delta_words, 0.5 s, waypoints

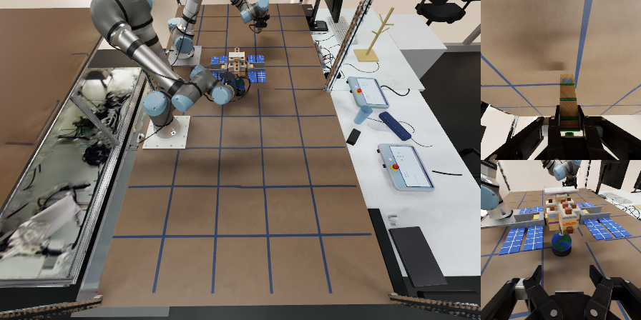R -51 808 915, 12 59 80, 99 1 -16, 86. L 148 867 1762, 2 71 71, -100 0 2, 32. Camera 991, -1 87 49, 100 1 0

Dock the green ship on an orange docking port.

R right 0 tipaway 0 open 1 L left 1 up 148 tipaway 0 close 32
